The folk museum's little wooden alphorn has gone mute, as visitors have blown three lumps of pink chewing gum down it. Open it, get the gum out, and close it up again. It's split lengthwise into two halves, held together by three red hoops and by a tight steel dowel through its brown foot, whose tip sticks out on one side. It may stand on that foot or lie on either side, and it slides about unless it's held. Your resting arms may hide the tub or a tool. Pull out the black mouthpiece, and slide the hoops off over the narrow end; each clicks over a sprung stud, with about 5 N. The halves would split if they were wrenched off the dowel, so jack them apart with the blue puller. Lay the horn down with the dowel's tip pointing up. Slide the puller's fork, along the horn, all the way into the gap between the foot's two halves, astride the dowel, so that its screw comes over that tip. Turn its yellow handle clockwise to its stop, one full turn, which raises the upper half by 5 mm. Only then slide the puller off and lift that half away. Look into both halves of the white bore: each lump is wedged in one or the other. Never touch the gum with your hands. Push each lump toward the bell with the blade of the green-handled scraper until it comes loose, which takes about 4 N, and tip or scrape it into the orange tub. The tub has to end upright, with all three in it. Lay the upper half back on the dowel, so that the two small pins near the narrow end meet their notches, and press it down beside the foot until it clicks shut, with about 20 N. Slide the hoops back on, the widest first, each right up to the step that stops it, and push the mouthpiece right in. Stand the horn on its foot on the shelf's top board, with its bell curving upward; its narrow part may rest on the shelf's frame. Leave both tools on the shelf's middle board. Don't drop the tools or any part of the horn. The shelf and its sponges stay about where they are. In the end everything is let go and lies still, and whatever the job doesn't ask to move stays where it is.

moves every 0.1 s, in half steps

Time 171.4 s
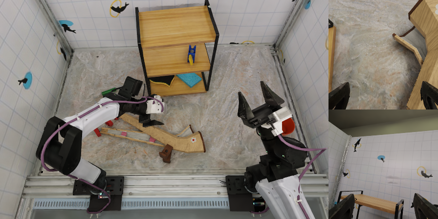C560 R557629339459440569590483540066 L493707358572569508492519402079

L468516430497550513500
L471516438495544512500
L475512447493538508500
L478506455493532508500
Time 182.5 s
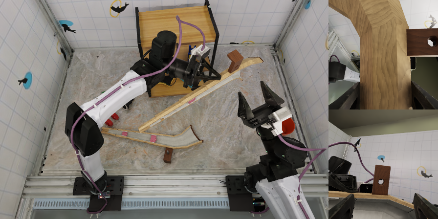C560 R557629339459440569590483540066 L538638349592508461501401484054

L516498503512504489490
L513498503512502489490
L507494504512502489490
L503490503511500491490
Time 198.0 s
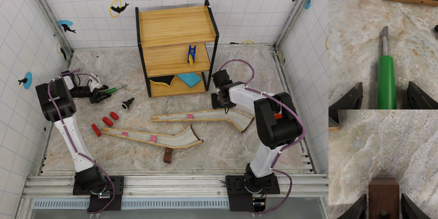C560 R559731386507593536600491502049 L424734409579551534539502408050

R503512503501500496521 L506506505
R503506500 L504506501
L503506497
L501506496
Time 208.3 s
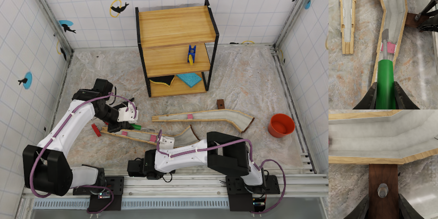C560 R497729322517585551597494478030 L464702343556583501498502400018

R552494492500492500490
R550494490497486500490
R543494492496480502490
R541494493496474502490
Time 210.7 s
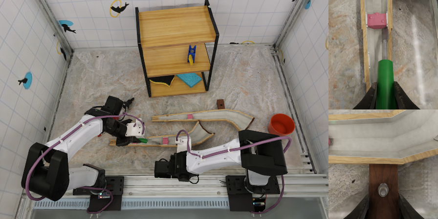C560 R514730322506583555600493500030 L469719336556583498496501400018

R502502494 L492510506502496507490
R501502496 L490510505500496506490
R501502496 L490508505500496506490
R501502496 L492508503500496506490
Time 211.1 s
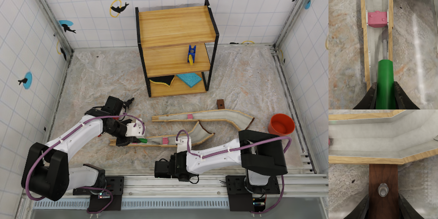C560 R514730322506583555600493500030 L468719336555583499497501400018

R501502496 L495506503
R501502496 L495504503
R501502496
R501502496
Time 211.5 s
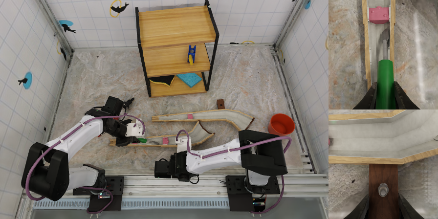C560 R514730322506583555600493500030 L468720336554584500498501400018

R501502496
R501502496
L503502503
L503504505
L505508510503500500490
L504508511
L503508508
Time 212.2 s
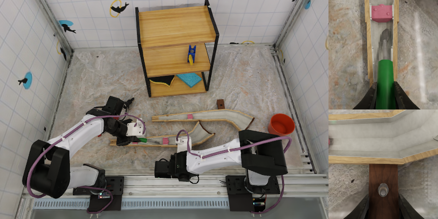C560 R514730322506583555600493499030 L468721338554584500498501400018

L503508505
L503506503
L502506501
L507506501
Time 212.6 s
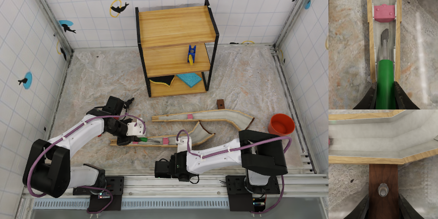C560 R514730322506584555600493499030 L468722338554584501498503400018

L514504502500498500490
L523504501
L527502502500496500490
L528502501
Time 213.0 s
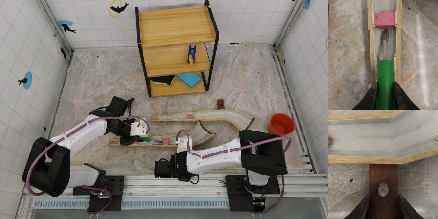C560 R514730322507584554600493499030 L472722338555584502498503400018

L530502502
R496502502 L531502503
R493502502 L536500504
R490502502 L536500504
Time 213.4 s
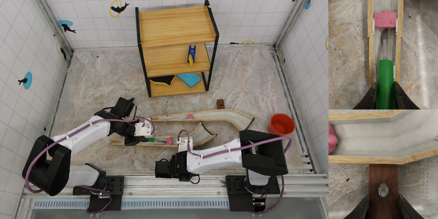C560 R515730322508584553600492497030 L476722338555584502499503400018

R490502502 L534498503
R489502504 L533498505
R489500504 L534496506
R489502504 L537496506
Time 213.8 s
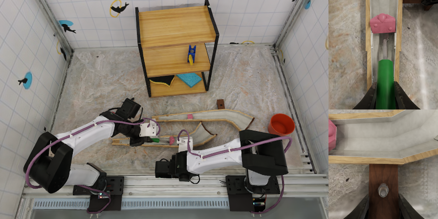C560 R516730322508584553600492497030 L482722337556583501499502400018

R487500502 L542496507
R487502502 L537496506500498503490
R487500502 L533496507
R489500504 L521496510
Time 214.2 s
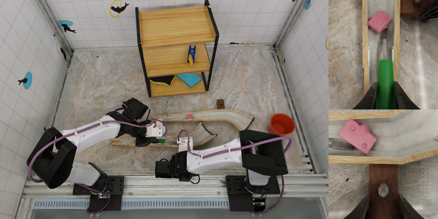C560 R516730321508584553600492497030 L487722336556583500498501400018

R489502504 L512496510
R489500504 L505496510
R489500504 L504496511
R490500502 L492492506503502505490
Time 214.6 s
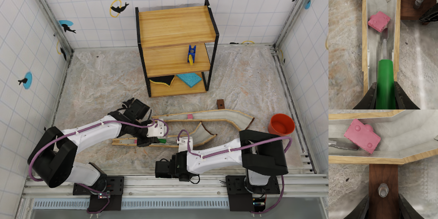C560 R516730321508584553600492497030 L488722337555583500499501400018

R490500502 L480486502500504506490
R490500502 L467470495498504506490
R492500503 L461454487496504505490
R492500503 L451444487496508502490
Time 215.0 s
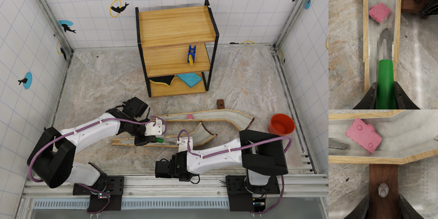C560 R516730321508584553600492497030 L484720337552586498500498400018

R492500503 L448436487497512497490
R490500502 L433448490494516495490
R492500503 L422464483489520491490
R492500503 L441474476491520489490
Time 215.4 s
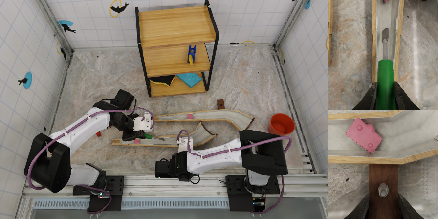C560 R516730321508584553600492497030 L472716339549587497501496400018

R490500502 L446476474489522488490
R490500502 L444476479488522487490
R490500502 L452476485489516485490
R490500502 L446480483486514485490
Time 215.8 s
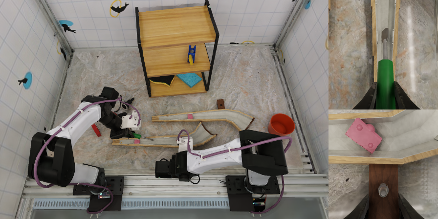C560 R516730321508584553600492497030 L461716340548587491498491400018

R492500503 L443480480483516486490
R490500502 L455478482485512484490
R490500502 L449480483483512486490
R492500503 L443482480482512487490
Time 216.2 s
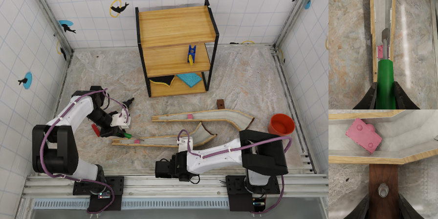C560 R516730321508584553600492497030 L450716341549586485496485401018

R492500503 L448482481484510488490
R490500502 L444486486487508491490
R490500502 L442486485485508493490
R492500503 L444486489485506493490
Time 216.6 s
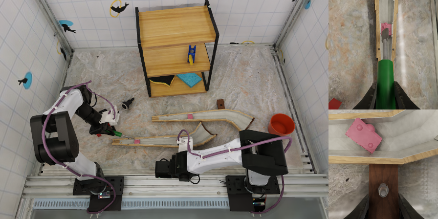C560 R516730321508584553600492497030 L439717344550585482498480402018

R492502503 L451492484487504491490
R490500502 L463494476487504491490
R490500502 L477492475489504491490
R490500502 L493496478497504492490
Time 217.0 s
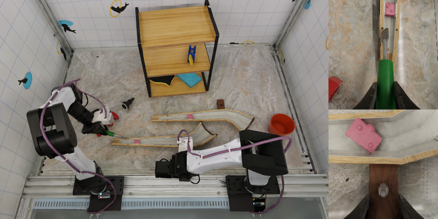C560 R516730321508584553600492497030 L432719344550584480499478403018

R492500503 L503500481502506491490
R492500503 L509504484505504491490
R490500502 L509508484505502491490
R490500502 L510508479505502491490
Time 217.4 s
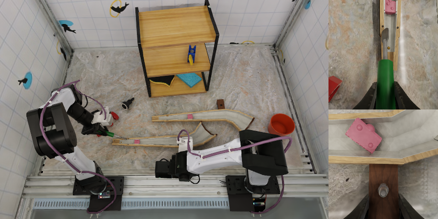C560 R516730321508584553600492497030 L432720344551584481498480402018

R490500502 L512508476504502493490
R492500503 L514512475504504493490
R492500503 L512512476504504495490
R490500502 L508512478
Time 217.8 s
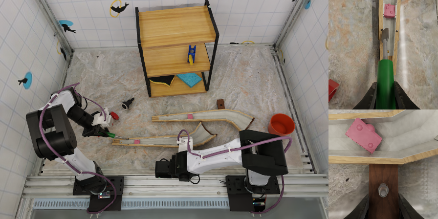C560 R516730321508584553600492497030 L433721343554583484499481402018

R490500502 L504510480
R492500503 L503510481
R492500503 L503510481
R492500503 L503510481
R490500502 L502510483
R490500502 L500510482
R492500503 L502510483
R492500503 L502510483
R490500502 L500510482
R492500503 L502510483
R490500502 L502510483
R490500502 L500510482
R492500503 L501502480497506500490
R492500503 L501494477497506500490
R492500503 L501488480497506500490
R492500503 L502484483498506499490
R490500502 L506488484498506499490
R490500502 L507492485497508497490
R490500502 L510496485497508497490
R492500503 L513498485495510496490
R492500503 L512498484495508496490
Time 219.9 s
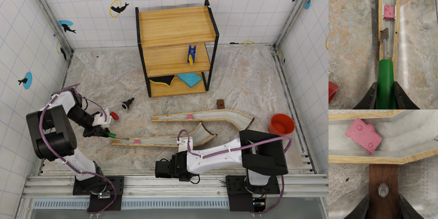C560 R516730321508584553600492497030 L434721343554583484499482402018

R490500502 L512498484495508496490
R492500503 L512502486498506496490
R492500503 L512506489503506497490
R492500503 L515512489508506497490
R490500502 L518516489511506496490
R490500502 L520522486514506496490
